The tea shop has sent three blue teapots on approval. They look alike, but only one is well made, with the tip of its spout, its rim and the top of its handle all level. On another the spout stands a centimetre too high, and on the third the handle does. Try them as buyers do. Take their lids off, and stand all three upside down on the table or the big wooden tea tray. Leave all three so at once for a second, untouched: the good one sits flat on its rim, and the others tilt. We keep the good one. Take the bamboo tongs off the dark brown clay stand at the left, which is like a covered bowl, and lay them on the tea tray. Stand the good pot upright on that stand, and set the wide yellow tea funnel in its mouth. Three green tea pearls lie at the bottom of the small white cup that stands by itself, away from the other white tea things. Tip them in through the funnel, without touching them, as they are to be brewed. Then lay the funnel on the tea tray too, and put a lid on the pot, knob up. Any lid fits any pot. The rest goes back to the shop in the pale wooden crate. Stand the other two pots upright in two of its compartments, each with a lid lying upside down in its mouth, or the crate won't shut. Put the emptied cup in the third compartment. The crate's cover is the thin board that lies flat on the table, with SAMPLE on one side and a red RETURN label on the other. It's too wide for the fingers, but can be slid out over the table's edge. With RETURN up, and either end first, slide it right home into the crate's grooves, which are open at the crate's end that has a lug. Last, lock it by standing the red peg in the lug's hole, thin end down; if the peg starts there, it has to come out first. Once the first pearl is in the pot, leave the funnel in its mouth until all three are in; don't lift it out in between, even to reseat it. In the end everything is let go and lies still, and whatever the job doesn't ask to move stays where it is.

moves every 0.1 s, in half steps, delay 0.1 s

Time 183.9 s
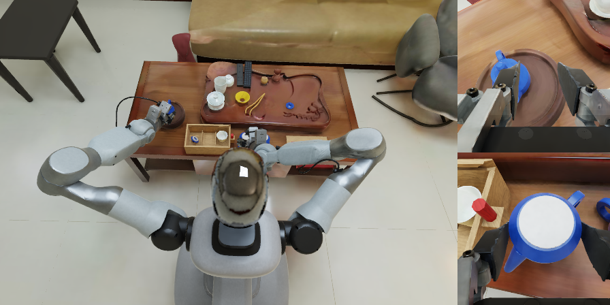C562 R520776415476570568597518516062e614679345 L431755443521556580586529458035e384662315

R490466504500480532490 L550500454527516513500
R488466507501480532490 L550500454527518513500
R492466508499482530490 L548502456527518513500
R490472506497482530490 L546504458525516513500
R488470511500482532490e531540469 L548506456525516513500
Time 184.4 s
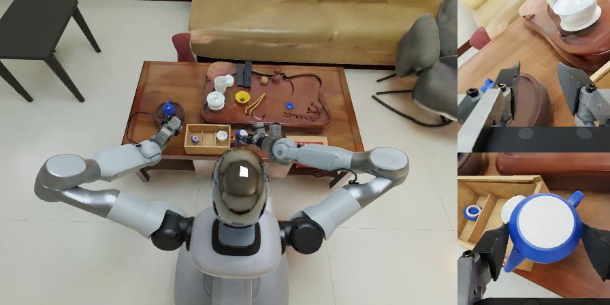C562 R514767414444559558583545535062e630686331 L442753432528536589574551456035e381666313

R488472511500480532490e523538479 L548502458527516513500e487532513
R488470511499480530490 L546504458527516513500e485538513
R489470513499482530490 L544502460527516513500
R487472513499482530490 L546500462527516513500
R487476513499480530490 L546498464527514513500
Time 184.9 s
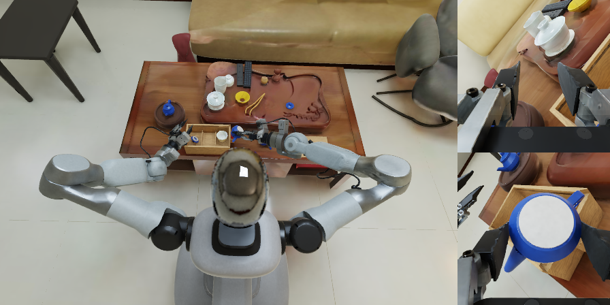C562 R508759413419539543557566548062e634693327 L455752422539516591560571462035e379673317

R484476511501480530490 L546498466527514515500
R484476511499480530490 L548498466527516515500
R482478511499480530490 L549498468529516513500e495542524
R481476513499482530490 L547498472529516513500e497542526
R491490512499490518490 L523500487516508507500
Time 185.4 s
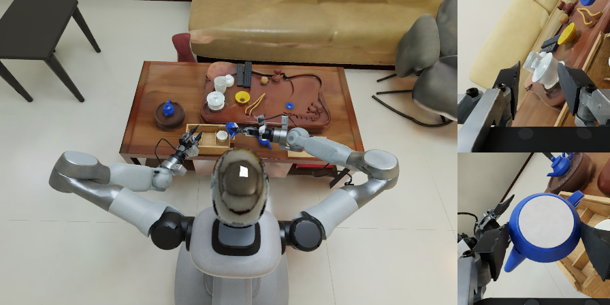C562 R502751412404513525525579557062e630699335 L468751412551499586545586475035e378682325

R492490510499490514490 L522498493514506507500
R488482507501488520490 L531492489519510511500
R486486509501488518490 L531496489516510509500
R494496508500494510490 L516498497510504506500
R496492508500496508490 L514498499510504504500
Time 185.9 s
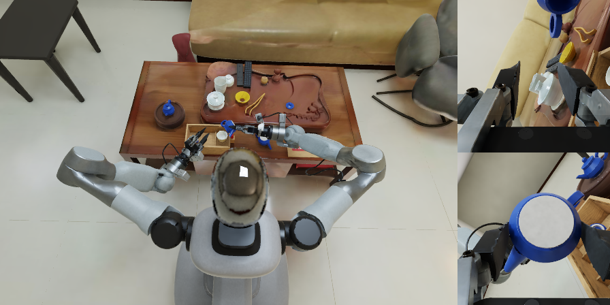C562 R499747413401498514506581558062e625705342 L475750409558491581537592483035e380686331

R494490504500494510490 L516494499512506505500e500516508
R492492506498494510490 L514498501510504506500e498516504
R494494506498496508490 L510498504508502504500
R496494506500496506490 L510496502506502504500
R496494504500496506490 L510496504506502504500
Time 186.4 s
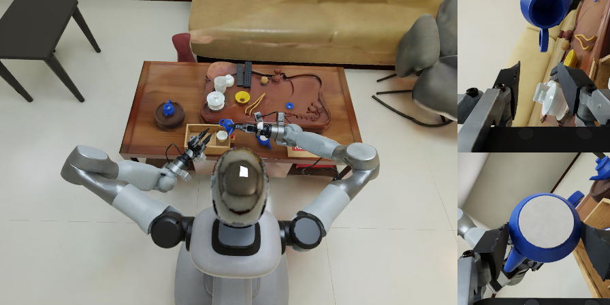C562 R498745413401490509497582557062e622707346 L479750408562488578533594489035e381688333

R496496506500498506490 L510496502506502502500
R496496504500498506490 L508496502506502502500e496514498
R496494504500498506490 L508498502506502504500e494514494
R496496504 L502498504
R498500504
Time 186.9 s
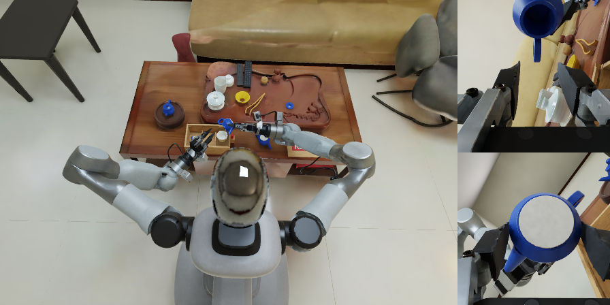C562 R497744413401486506492582557062e620709348 L482749408564486576531595492035e381690334

R500498504
R500498504
R500498504
R500498504
R500498504
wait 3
L517498519502500498500
L534496536
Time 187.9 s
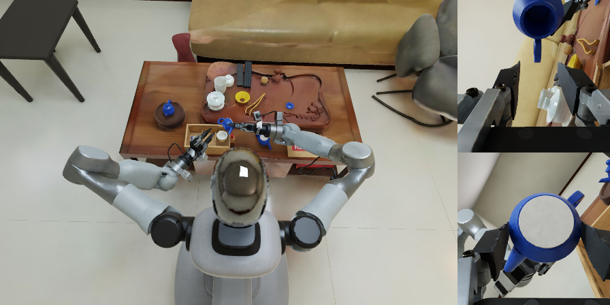C562 R497744413401485506491582557062e620709348 L482749409564485576530595493035e381690335

L529494527502500498500
L521494523e509514518
L521496525e509514516
L521492527
L519496521
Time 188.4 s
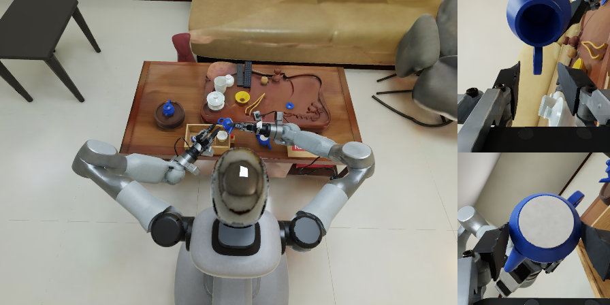C562 R497744413401485506491582557062e620709348 L489748416563484576532595494035e385693341

L511498514
L508498510
L508498510
L510498510
L508500510
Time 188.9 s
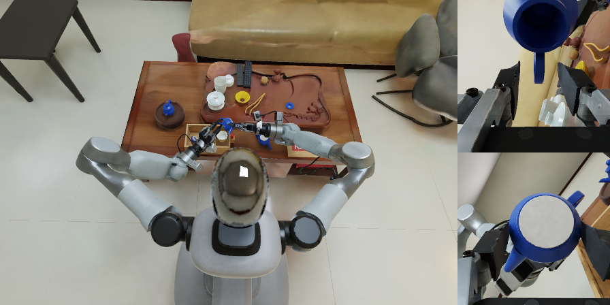C562 R497744413401485506491582557062e620709348 L492747420563484576532595494035e387692344

L506500510
L506498508
L508498508
L506500506
L502500502500500500465
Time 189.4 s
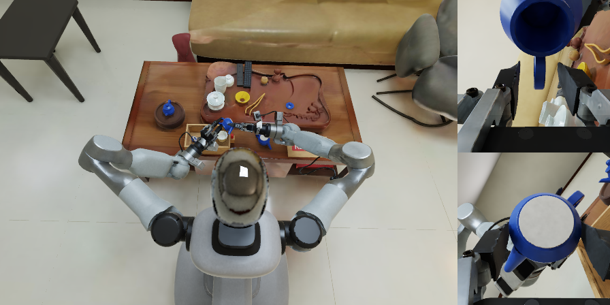C562 R497744413401485506491582557062e620709348 L493747422563484576532595494035e389692346

L500500500500500500465
L500500500500500500475
L500500500500500500492
L500500500500500500491
L500500500500500500491
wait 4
R500500500500500500524
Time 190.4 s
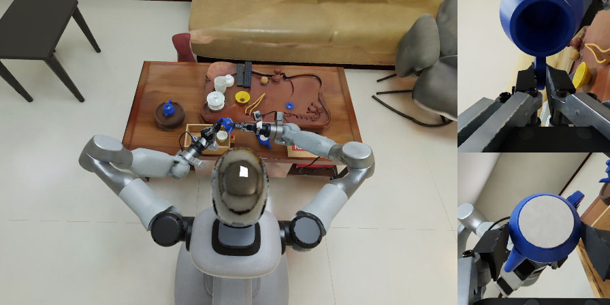C562 R497744413401485506491581557062e620709348 L493747422563484576532595494009e389692346

R500500500500500500524
R500500500500500500520
R500502500500500500507
hold
hold
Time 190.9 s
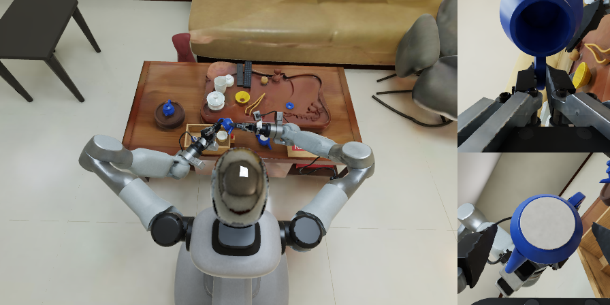C562 R497744413401485506491581557085e620709348 L493747422563484576532595494009e389692346

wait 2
R518504499
R538506498
R560514499
R570514499
R572502489 L496506502499504514491
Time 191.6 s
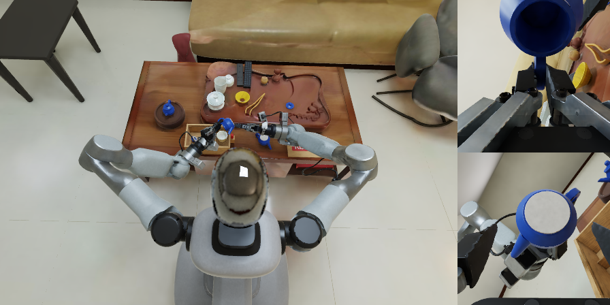C562 R505745413401485505490581558085e623709345 L493747422563484576532595494009e389691345

R569488479 L490510504495508530491
R539486484 L484504505496510534491
R512494493 L486502503496510534491
R498500494 L486506503496510534491
R498500494 L486506503496512534491e496450458
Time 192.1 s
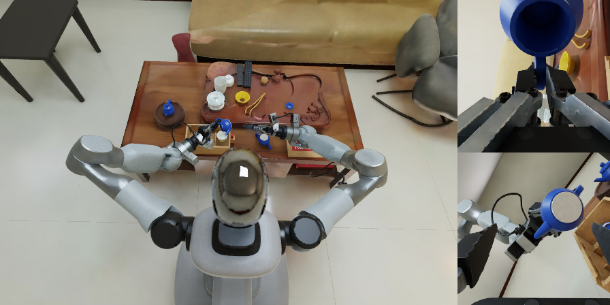C562 R516743410401485507491581557085e628708339 L491749423570505571504599489009e387679338

R498500496 L486508505494512536491e500452462
Re504508494 L482504509496510534491
Re506510494 L484502507498510534491
L484508507496510536491
L484506507496510536491
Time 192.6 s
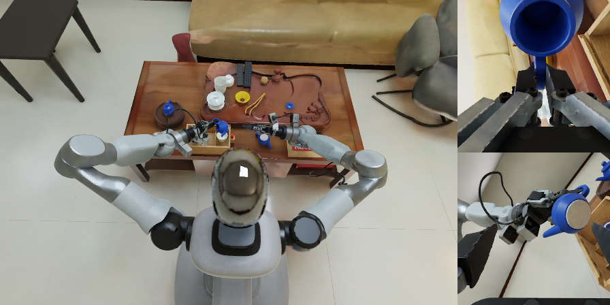C562 R515743410401485506491581558085e628709338 L487752424571532563471595485009e390666330

R502502498 L484506507496510536491
R502502498 L484508507496510536491
L484508507496512536491e534462496
L482510509496510534491e534466498
L486506511496510534491
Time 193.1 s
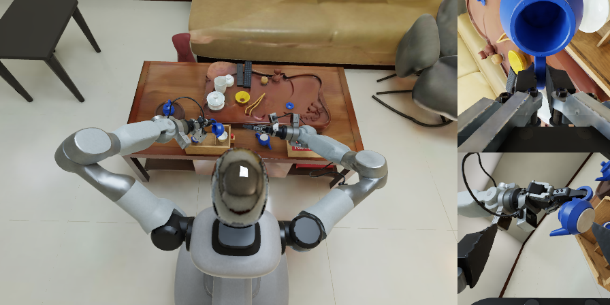C562 R516743410401485506491581557085e629709338 L483756425562557554440579484009e400653329

L488506507496512536491
L488504509496512536491
L488506509496510534491
L488506511498510534491e549478512
L488510507496512536491e549482516
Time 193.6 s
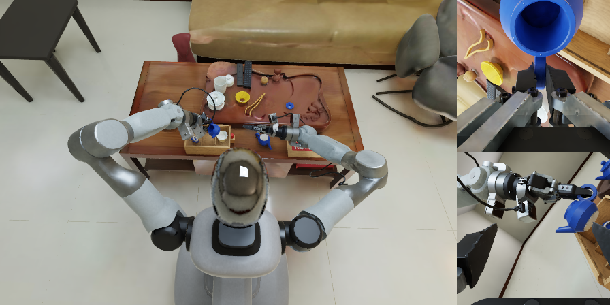C562 R516743410401485506491582557085e629709338 L480759426544577545417555488009e414643331

L490510506496512536491
L492512506496512534491
L492514506496510534491
L492514506496510532491
L496510504495508528491e525506523
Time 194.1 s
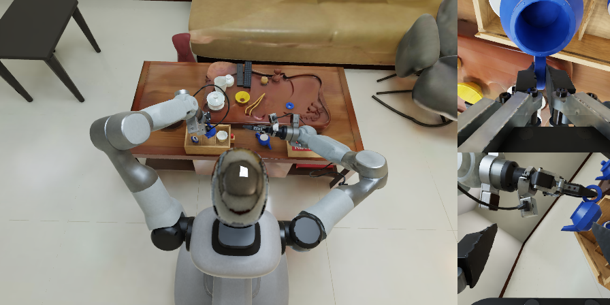C562 R516743410401485506491582557085e629709338 L476762427522590538403525495009e428639335

Re504510496 L494510504497506522491e505514522
Re504510496 L504504502498506510491
L500506500499504512491
L498508500497506518491e505512518
L502510500495508518491e501518524
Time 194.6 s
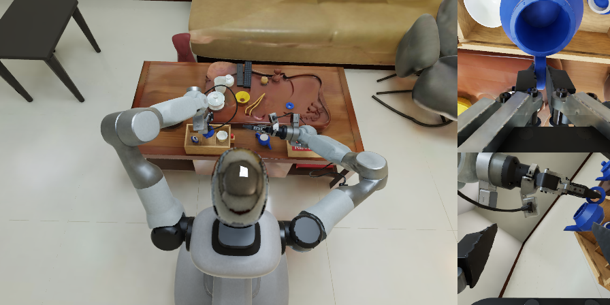C562 R516743410401485506491581558085e629710337 L475764428507593536400508499009e433640339

L502508504497506514491
L502504502500502508491
Le494506506
Le488506505
hold
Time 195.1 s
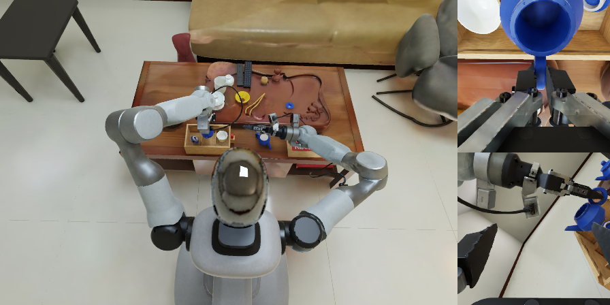C562 R516743410401485506491581557085e629710337 L475765428500594534400500502009e434642342

hold
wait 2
L500520500
L500540500
L500558496e476538535
L498558496e470542535
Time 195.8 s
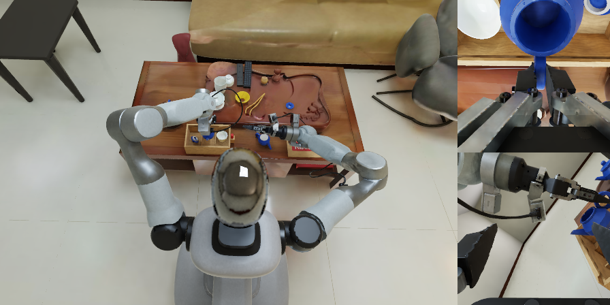C562 R516743410401485506491581557085e629710337 L475770428500594535400499502009e433644344

L502542494
L504530496
L502528500
L502528498e485526519
L500524498e481526517
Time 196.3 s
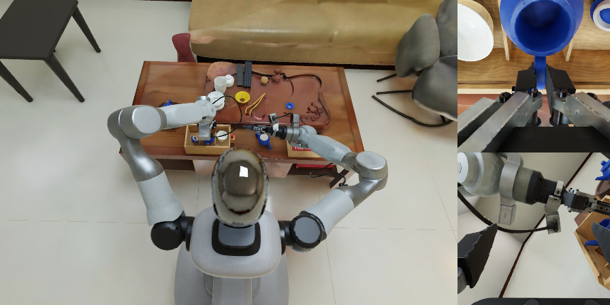C562 R516743410401485506491581557085e629710337 L475780428500594534400499502009e430651350

L502516500
L502512500
L500510502
L500510502
L500510502
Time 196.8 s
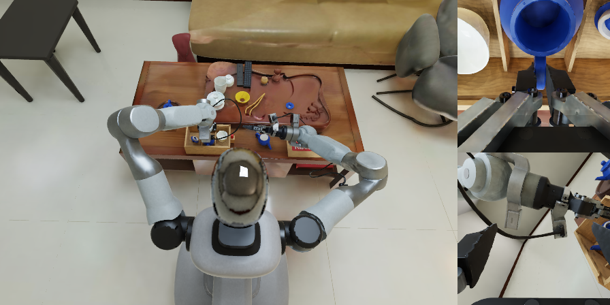C562 R516743410401485506491581557085e629710337 L475784428500594534400500502009e427655353

L500510502e488516509
L500510502e486516509
L500506502498500500514
L500500502500502500508
L500500502500500500506
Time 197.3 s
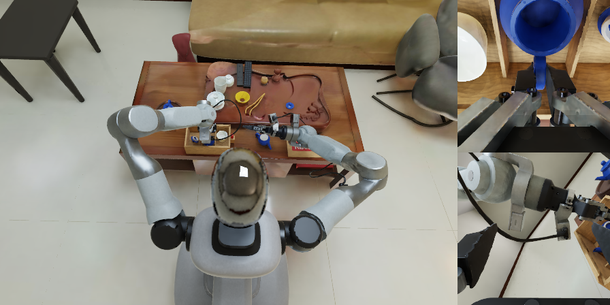C562 R516743410401485506491581557085e629710337 L475786428500594534400499503013e426657354

hold
hold
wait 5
L500470490
L499442482
L501430482500494498500
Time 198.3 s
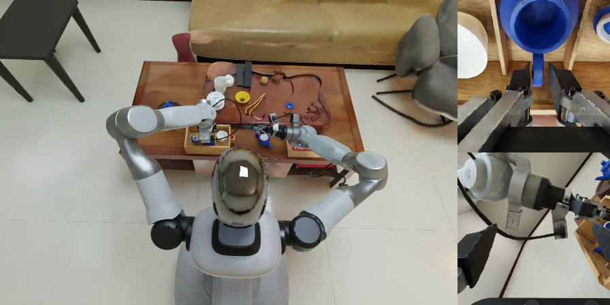C562 R516743410401485506491581557085e629710337 L475783427500594533400499502016e426655352

L499438480498486498500
L495460486498476496526
L496480492498468494526e494498494
L492492494498462494519e496504502
L492490498498462494506
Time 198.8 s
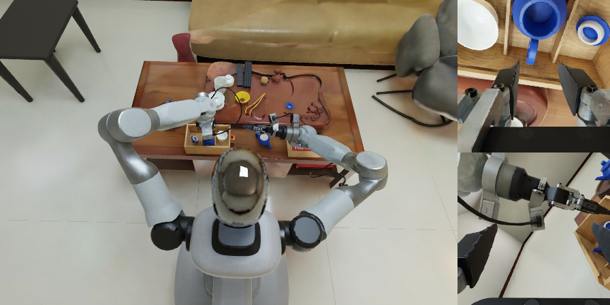C562 R516743410401485506491581557085e629710337 L474772423496595531402503481038e424650347

L490492498498464496500
L490492500498462494500
L488492501498462494500
L486492503498462496500
L488494501498462496500
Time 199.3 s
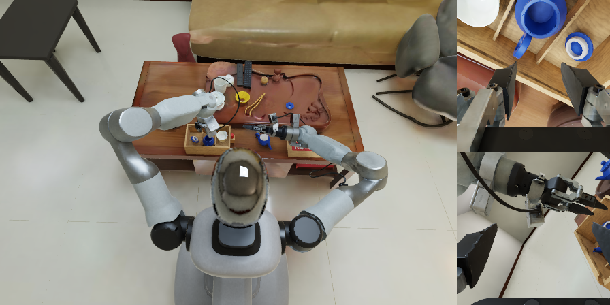C562 R516743410401485506491581557085e629710337 L471770423491596526415506447041e425650347

L490496500498462494500e488512507
L488496501498464494500e484514507
L488496501498462494500
L488496501498462494500
L488498501498462494500
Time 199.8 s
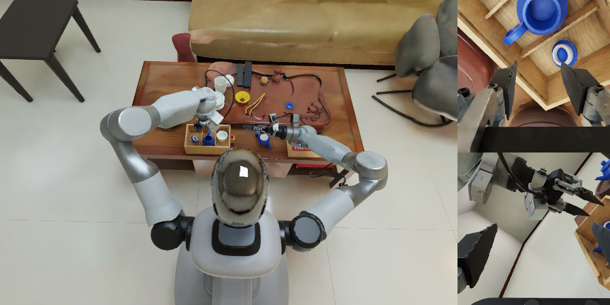C562 R516743410401485506491581557085e629710337 L468769423487597520439508421041e424652349

L486498501498462494500
L486498501498462494500
L486498501498462494500
L486498501498462494500
L486500501498462494500
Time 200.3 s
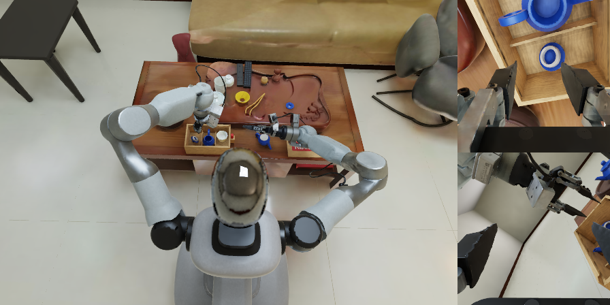C562 R516743410401485506491581557085e629710337 L464769422487598512471508405041e423654350

L486500501498462494500
L488502501498462494500e512492499
L488502503500462494500e520486497
L478500505500462498500
L478502503498462498500
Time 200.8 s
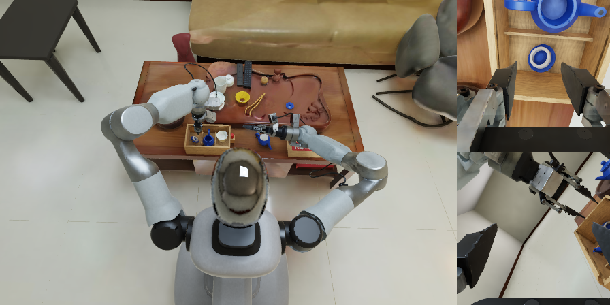C562 R516743410401485506491581557085e629710337 L461769422489599505510506401041e425653350

L484504501498462496500
L482506501498460494500e556466493
L482500505500478500500
L480500507500482502500
L488504503498474496500
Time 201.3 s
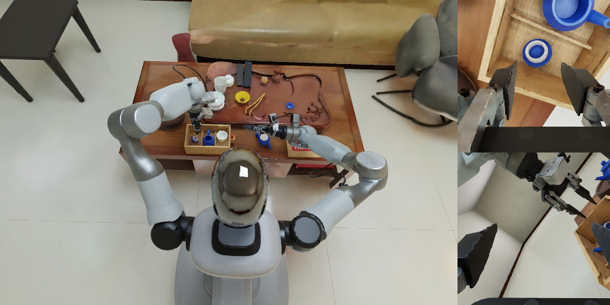C562 R516743410401485506491581557085e629710337 L459771421492600500535503406041e432650349

L484504505500476498500
L484504505500474500500e550482496
L488506501498470498500e558484497
L484504505500476500500
L484500505502490500500
